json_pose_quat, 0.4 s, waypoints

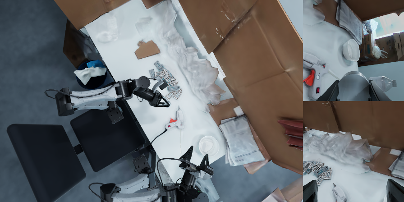R 286 -208 305, 80 54 -25, 51 -84 -18, 75. L 288 57 218, 58 -74 -35, -11 -49 86, 32. Camera 164 -9 1060, 8 13 -99, 87 -49 0
{"right": {"position": [0.286, -0.208, 0.305], "rotation": [0.233, -0.774, -0.161, -0.566], "gripper": 0.075}, "left": {"position": [0.288, 0.057, 0.218], "rotation": [0.492, 0.814, 0.109, 0.289], "gripper": 0.032}}

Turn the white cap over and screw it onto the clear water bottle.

{"right": {"position": [0.277, -0.164, 0.310], "rotation": [0.342, -0.655, -0.300, -0.603], "gripper": 0.066}, "left": {"position": [0.297, -0.053, 0.284], "rotation": [0.674, 0.735, 0.029, 0.067], "gripper": 0.020}}
